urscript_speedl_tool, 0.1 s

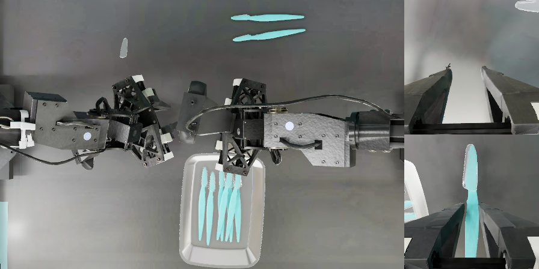R 24 780 26, -31 95 6, 21 1 98, 9. L -81 814 45, 39 91 14, -37 1 93, 27. Camera 870, -2 100 1, 100 2 0

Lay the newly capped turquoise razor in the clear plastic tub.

speedl(in_tool([-0.002, -0.058, -0.026, -0.23, 0.00, 0.65]), a=5) # right
rq_move(255) # right
speedl(in_tool([0.009, 0.021, -0.004, -0.21, 0.00, -0.48]), a=5) # left
rq_move(146) # left
